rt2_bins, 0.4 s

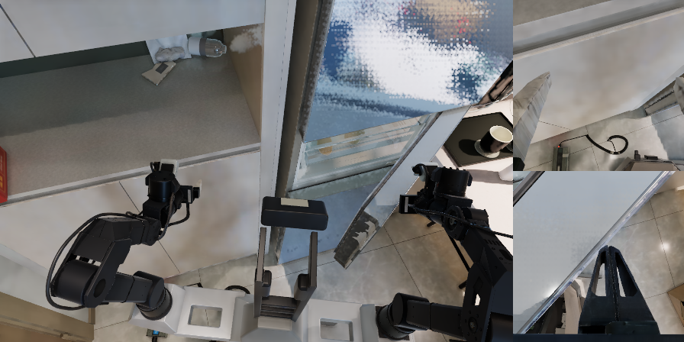R 270 -341 358, 65 4 -76, 6 -100 0, 0. L 292 291 324, 84 0 -54, 0 -100 0, 100. Camera -172 42 1098, 56 4 -83, 8 -100 1

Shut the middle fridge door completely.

0 156 164 128 129 112 157 255 128 128 128 128 128 128 0
